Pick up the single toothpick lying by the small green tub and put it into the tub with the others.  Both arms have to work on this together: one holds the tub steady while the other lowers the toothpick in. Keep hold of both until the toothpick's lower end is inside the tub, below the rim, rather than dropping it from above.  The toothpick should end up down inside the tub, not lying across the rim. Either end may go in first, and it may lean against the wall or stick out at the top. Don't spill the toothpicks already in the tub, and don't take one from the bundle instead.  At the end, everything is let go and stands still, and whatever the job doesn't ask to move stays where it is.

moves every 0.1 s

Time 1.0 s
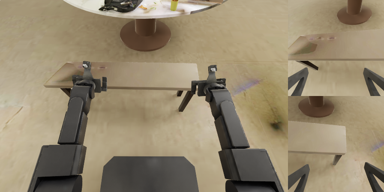C559 R576631350508556582599486499099e582605232 L437628353490554584599516502099e434605236

R494494495501496501475 L509493500497503500460
R488488490502492503475 L517485499494506501460
R482477483504487504486 L529468502492509502460
R481473477505483504500 L538457506491512502460
R478470475506482504500 L541448510492513501474
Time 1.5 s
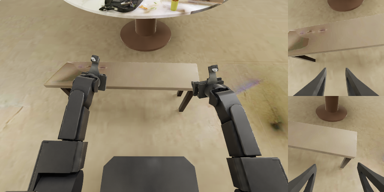C559 R567623344487552584598493519073e587604227 L449622350498571570598516487028e434604241

R478469476506482504500 L540450508492513501489
R475469476506481504500 L539454506491513502500
R476470476506482504500 L540457504490513502500
R476470476505482504500 L544456506491513501500
R475471476505481504500 L546456505490513500500
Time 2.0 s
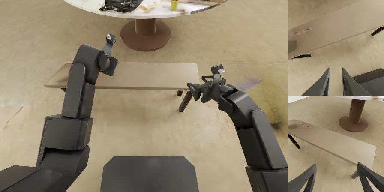C559 R554608334456542579587499549073e597600222 L469604350512586549593508463022e434596261

R475470476505481504500 L545457504490513500500
R476472475505482504500 L528460504491515509500
R474472475505482505500 L517463503489513511500
R474472475505482505500 L527463503489514509500
R480477480504485504500 L527472504493511507500
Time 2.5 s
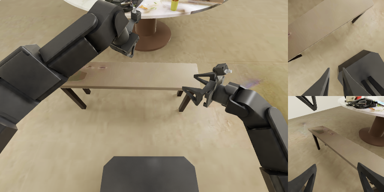C559 R541595322430531564568501574073e605596223 L488585349518595526582500442022e415558294

R485481486504489503500 L517482504494507505500e508450529
R493488495503494501500 L510494502496504502500e505473515
R496491499502497500500 L503495506
R499494500 L500498503
R499494500 L500499502
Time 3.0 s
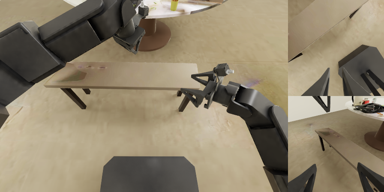C559 R539592320425529560562500578073e607594224 L491583349516597519579499438022e416547301

R499495500 L500499502
R499495500 L501498502
R499495500 L501498502
R499495500 L501498502
R500496501 L501498502
R500498501 L501498502
L500499502
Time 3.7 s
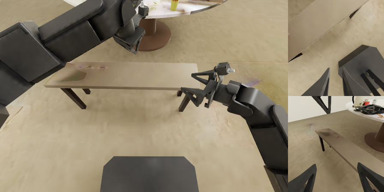C559 R538591320425528559562500579073e608594224 L491583349516597520579499438022e416547301

L500499502
hold
L501498501
hold
L501498501
hold
L501498501
B505499501
B510498501
B514497501
B518496500
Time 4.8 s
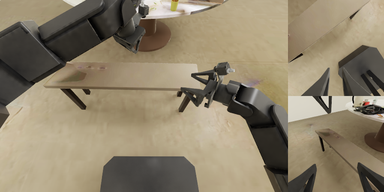C559 R538591320425528559562499579073e608594224 L491583350516597520579500438022e417547301

B520495500
B520495500
B520495500
B520495500
B520495500
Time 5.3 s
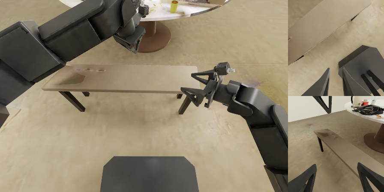C559 R538591320425528559562499579073e608594224 L491583350516597520579500438022e417547301

B520495500
B520494500
B520494500
B520494500
B520495500
